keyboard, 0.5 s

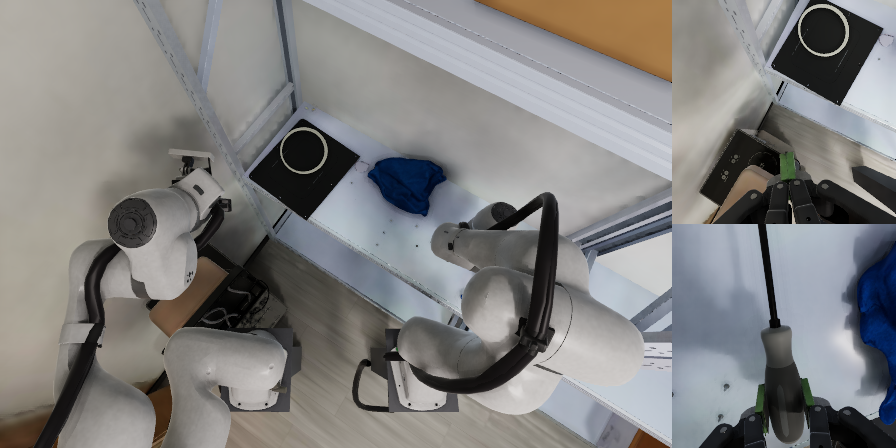R 409 1097 292, 0 100 0, 60 0 -80, 35. L -282 762 320, -1 89 46, 100 1 1, 0. Camera 1161, 1 94 33, 100 -1 0

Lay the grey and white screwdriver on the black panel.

R> d1 r1 x35 L> x1
